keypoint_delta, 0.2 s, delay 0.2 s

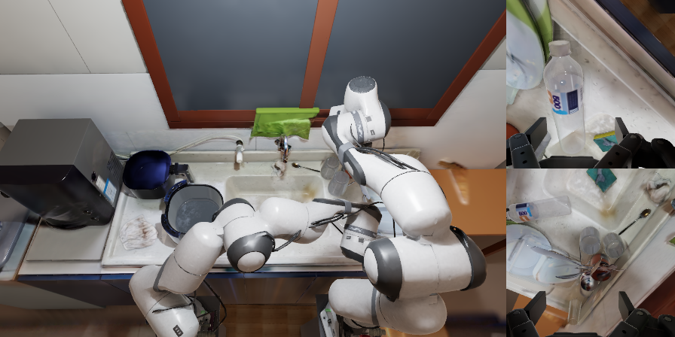R 374 881 668, 22 96 14, -51 0 86, 88. L 402 1164 394, -3 91 42, -74 26 -62, 84. Camera 1277, 0 84 54, 100 0 0

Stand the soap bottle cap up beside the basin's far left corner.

R500500500498500504503500496 L531516508494495511495493509
